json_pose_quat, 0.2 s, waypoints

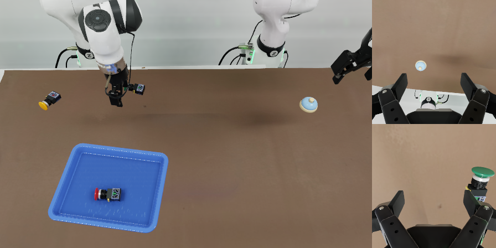R 343 -224 69, -4 0 -100, -99 16 4, 87. L 520 430 336, -8 -2 -100, 12 -99 1, 87. Camera 1014 -17 884, -55 2 -83, 3 100 1
{"right": {"position": [0.343, -0.224, 0.069], "rotation": [0.017, 0.649, -0.761, -0.014], "gripper": 0.087}, "left": {"position": [0.520, 0.430, 0.336], "rotation": [0.006, 0.997, 0.061, -0.040], "gripper": 0.087}}

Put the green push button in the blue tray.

{"right": {"position": [0.276, -0.232, 0.071], "rotation": [0.001, 0.633, -0.774, -0.003], "gripper": 0.088}}
